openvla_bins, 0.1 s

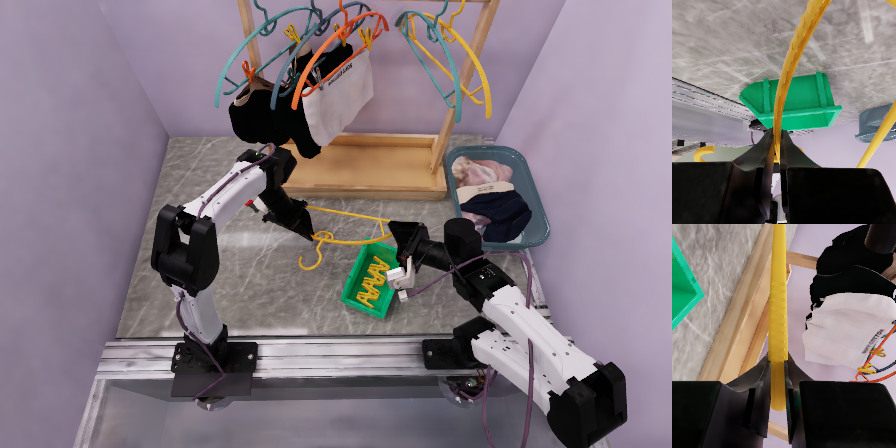R 133 11 862, -81 -23 54, -32 -60 -73, 10. L -71 27 931, 33 59 74, 52 -77 38, 5. Camera 954, 1 -52 -85

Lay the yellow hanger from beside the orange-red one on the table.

128 128 128 128 128 128 0 127 128 129 128 126 127 0
